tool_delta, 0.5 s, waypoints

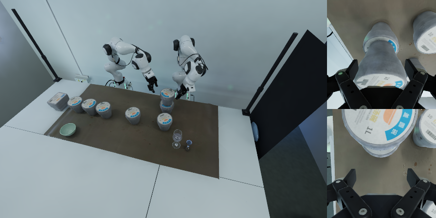R -73 887 1061, 35 93 -9, -29 1 -96, 88. L 129 904 994, -40 90 16, -35 1 -94, 88. Camera 1171, 0 74 68, 100 0 0

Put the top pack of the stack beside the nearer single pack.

R520492507498503504500 L490494484498505499500
